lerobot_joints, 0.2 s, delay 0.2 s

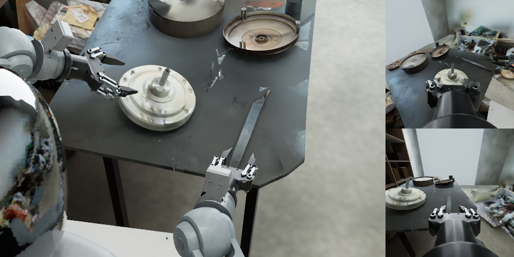R joints -48 65 -10 111 42 -26 48, 575 -96 74, 93 2 -36, 2 -100 -1, 46. L joints 116 41 -61 -96 -93 1 8, 634 186 155, 62 -49 -61, -71 -68 -17, 83. Camera -163 -261 1033, 61 23 -76, 34 -94 -1
{"right_j1.pos": -47.8, "right_j2.pos": 64.9, "right_j3.pos": -9.7, "right_j4.pos": 111.4, "right_j5.pos": 42.3, "right_j6.pos": -25.9, "right_j7.pos": 48.2, "right_grip.pos": 46, "left_j1.pos": 116.4, "left_j2.pos": 40.6, "left_j3.pos": -60.9, "left_j4.pos": -95.5, "left_j5.pos": -92.7, "left_j6.pos": 1.4, "left_j7.pos": 7.6, "left_grip.pos": 82}

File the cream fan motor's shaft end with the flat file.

{"right_j1.pos": -45.7, "right_j2.pos": 68.0, "right_j3.pos": -13.0, "right_j4.pos": 105.7, "right_j5.pos": 41.5, "right_j6.pos": -23.3, "right_j7.pos": 49.5, "right_grip.pos": 42, "left_j1.pos": 120.1, "left_j2.pos": 44.1, "left_j3.pos": -62.3, "left_j4.pos": -92.3, "left_j5.pos": -92.8, "left_j6.pos": -0.3, "left_j7.pos": 7.8, "left_grip.pos": 81}
